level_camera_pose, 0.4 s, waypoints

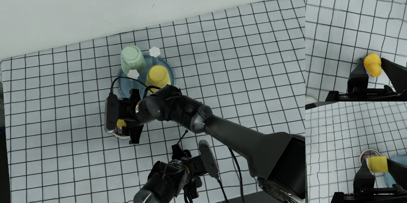R -102 696 151, -50 86 1, -1 -2 100, 48. L 90 762 23, 33 94 11, 33 -1 -94, 51. Camera 778, -3 96 28, 100 3 0
R475674288450586501499498600048 L523690256533594511533499406051

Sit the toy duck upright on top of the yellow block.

R487659290453588502507501600049 L522690256533594511533499406033
